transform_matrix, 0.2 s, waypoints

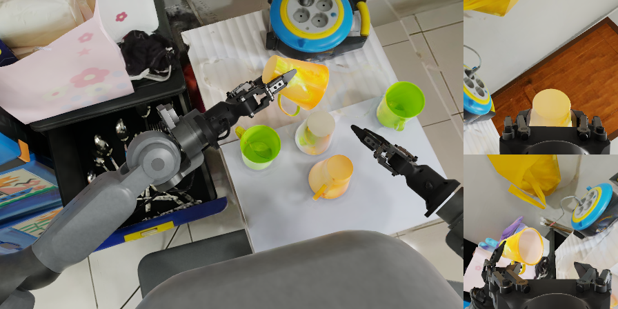R 316 -322 201, 87 45 -19, 9 -54 -84, 88. L 445 -209 241, 36 -93 6, -53 -15 84, 63. Camera 105 -20 982, 28 -7 -96, -25 -97 0
right matrix: 0.483 0.094 0.871 0.316 -0.709 -0.541 0.452 -0.322 0.514 -0.836 -0.195 0.201; gripper: 0.088
left matrix: 0.767 -0.529 0.363 0.445 0.337 -0.149 -0.930 -0.209 0.546 0.836 0.063 0.241; gripper: 0.063

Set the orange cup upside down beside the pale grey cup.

right matrix: 0.514 0.038 0.857 0.320 -0.599 -0.699 0.390 -0.356 0.614 -0.714 -0.337 0.182; gripper: 0.089
left matrix: 0.712 -0.636 0.296 0.479 0.202 -0.217 -0.955 -0.217 0.672 0.740 -0.026 0.230; gripper: 0.052
